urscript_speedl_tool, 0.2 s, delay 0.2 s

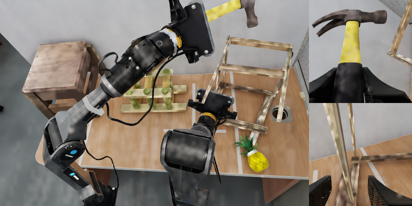R 86 765 467, 30 45 84, 92 8 -38, 50. L 40 420 494, 58 33 74, 20 83 -53, 32. Camera 862, -16 84 52, 98 18 0

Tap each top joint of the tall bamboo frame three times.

speedl(in_tool([0.001, 0.003, -0.103, 0.00, 0.00, 0.00]), a=5) # right
rq_move(128) # right
speedl(in_tool([-0.253, -0.061, -0.123, -0.09, -0.49, -0.88]), a=5) # left
rq_move(255) # left
